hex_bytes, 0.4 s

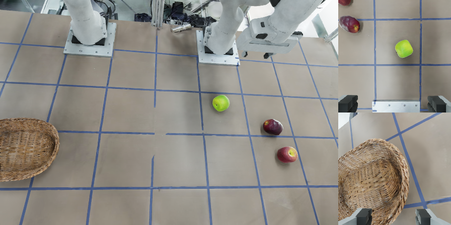R -684 693 225, 32 91 -27, -89 39 23, 49. L 402 527 491, 1 100 4, -100 1 0, 78. Camera 847, 11 91 40, 99 -12 0

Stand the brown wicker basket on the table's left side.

87087289182381080F611800800800800800800000
